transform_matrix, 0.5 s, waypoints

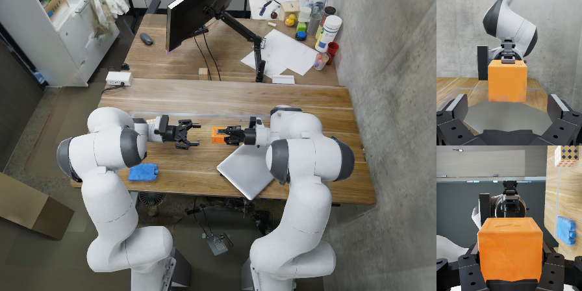R 502 -7 219, 0 100 0, 0 0 -100, 51. L 503 88 218, 0 -100 0, -100 0 0, 85. Camera -118 -31 1207, 50 3 -87, 5 -100 0
right matrix: 1.000 -0.001 0.002 0.502 -0.002 0.003 1.000 -0.007 -0.001 -1.000 0.003 0.219; gripper: 0.051
left matrix: 0.004 -1.000 -0.003 0.503 0.001 0.003 -1.000 0.088 1.000 0.004 0.001 0.218; gripper: 0.085

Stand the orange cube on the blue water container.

right matrix: 1.000 -0.005 0.003 0.503 -0.003 0.002 1.000 -0.009 -0.005 -1.000 0.002 0.219; gripper: 0.011
left matrix: 0.011 -1.000 -0.007 0.502 -0.005 0.007 -1.000 0.007 1.000 0.011 -0.004 0.218
